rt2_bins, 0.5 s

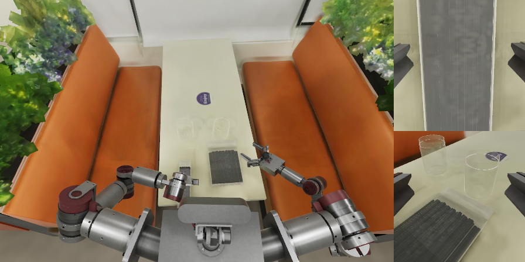R 430 -209 213, 69 64 -33, 68 -73 0, 82. L 302 116 28, 26 0 -97, 2 -100 0, 82. Camera -129 32 1257, 54 2 -84, 2 -100 -1

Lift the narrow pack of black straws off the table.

0 128 128 128 128 128 128 2 129 128 123 128 128 128 1
